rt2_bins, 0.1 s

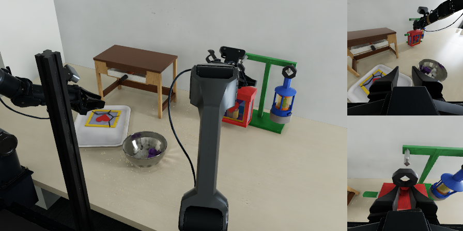R 577 -185 184, 87 -2 -48, -3 -100 -1, 22. L 265 161 172, 75 -54 -38, -58 -81 -1, 32. Camera -442 -448 706, 75 37 -54, 44 -90 0

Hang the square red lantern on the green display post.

0 128 128 128 129 129 128 255 128 128 128 128 128 128 168
